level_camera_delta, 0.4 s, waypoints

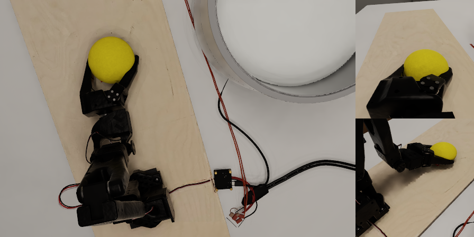R -134 662 -31, -20 37 91, 98 5 20, 68. Camera 680, -1 98 -19, 100 1 0

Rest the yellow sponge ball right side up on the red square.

R491508492500496500489
